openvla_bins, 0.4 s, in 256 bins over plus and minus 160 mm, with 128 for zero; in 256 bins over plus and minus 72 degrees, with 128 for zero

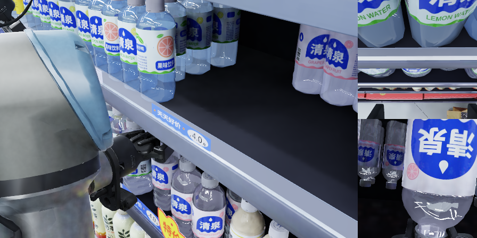R -21 33 803, 68 -28 68, -73 -19 66, 32. L -348 -158 920, 36 64 67, 62 38 -69, 88. Camera 595, 0 -88 -47

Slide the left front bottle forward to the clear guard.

125 135 128 128 128 128 0 128 128 128 128 128 128 255
